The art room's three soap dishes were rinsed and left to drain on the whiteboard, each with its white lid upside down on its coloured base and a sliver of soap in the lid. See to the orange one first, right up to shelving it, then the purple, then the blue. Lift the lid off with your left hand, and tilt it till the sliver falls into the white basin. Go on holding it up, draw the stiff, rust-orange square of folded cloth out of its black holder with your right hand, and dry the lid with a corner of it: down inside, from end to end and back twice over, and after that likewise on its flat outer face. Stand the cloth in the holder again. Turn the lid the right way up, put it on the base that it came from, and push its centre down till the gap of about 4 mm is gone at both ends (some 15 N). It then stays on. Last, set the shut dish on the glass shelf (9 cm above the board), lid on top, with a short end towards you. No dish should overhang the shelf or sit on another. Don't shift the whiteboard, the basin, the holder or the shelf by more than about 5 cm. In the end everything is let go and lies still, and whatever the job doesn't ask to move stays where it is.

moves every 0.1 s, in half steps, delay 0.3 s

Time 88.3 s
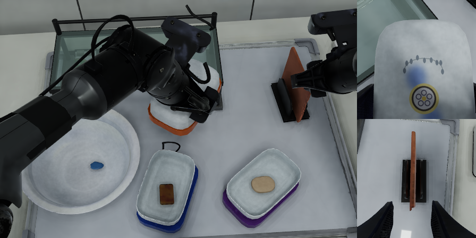C559 R556645356492587549599500516035 L495647353522590538588499452083

L367480565502452500500
L381480560504456500500
L393482557504460500500
L410486548504468500500
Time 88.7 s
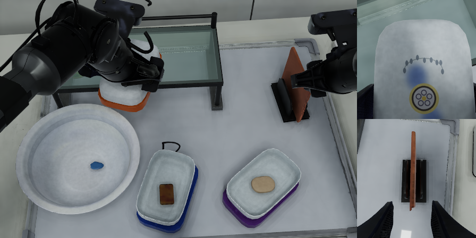C559 R556645356492587549599500516035 L472647364510591541598499478083

L422488542502472500500
L440492535502480500500
L452496530504484500500
L471508527504490502500
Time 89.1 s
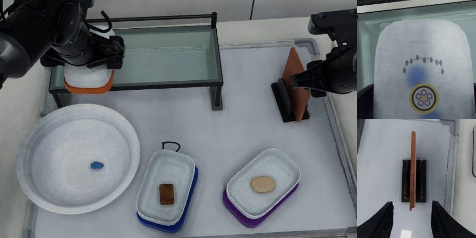C559 R556645356492587549599500516035 L456647372502591542600499498083

L483518527504494502500
L493516528506498500500
L495510528506498500500
L495498524508498500500
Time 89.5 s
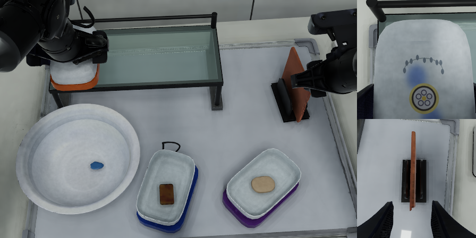C559 R556645356492587549599500516035 L451652374499591541600499505083

L495500518
L495500514
L495500512
L496500510
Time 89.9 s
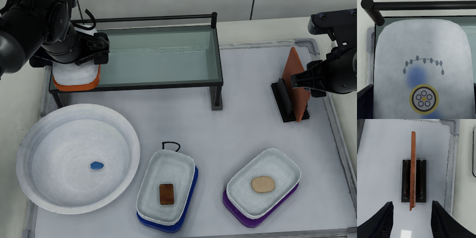C559 R556645356492587549599500516035 L451653377499590543600499505084

L496500510
L496500508
L496500506
L496500504
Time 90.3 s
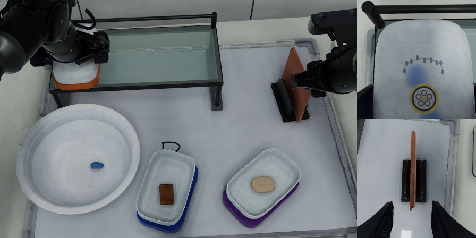C559 R556645356492587549599500516035 L450653377499590544600499505084

hold
hold
hold
hold
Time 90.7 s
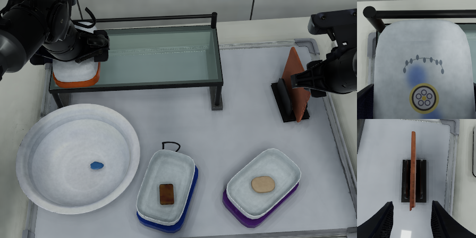C559 R556645356492587549599500516035 L450653378499590544600499506084

L498500498498500500515
L498500498498500500515
L500498498500502500509
L504492498
L506490498
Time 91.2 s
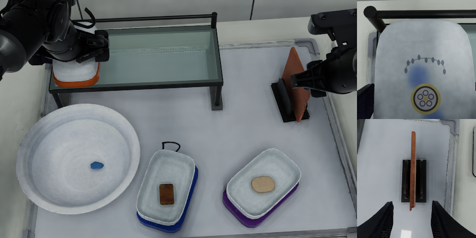C559 R556645356492587549599500516035 L449655379498590544600499506097

L504490498
L504480494
L502470490
L503450478
